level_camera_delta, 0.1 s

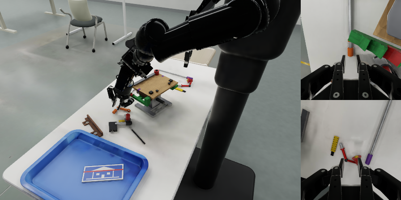R 210 558 1087, -14 97 -18, 29 21 93, 32. L -157 627 787, -33 93 15, 85 36 -37, 26. Camera 677, 0 60 80, 100 -1 0

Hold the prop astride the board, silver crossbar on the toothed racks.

R532528529503520490499 L501502500500500499501
